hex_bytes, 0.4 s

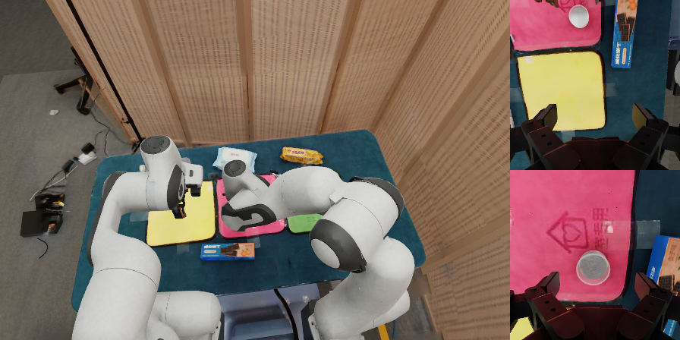R -72 1086 481, 0 100 -1, 12 -1 -99, 85. L -246 884 429, -1 100 1, 5 1 -100, 85. Camera 1194, -1 85 53, 100 1 0

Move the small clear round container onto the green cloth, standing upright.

7E67F48A2800800800003800800800800800800004
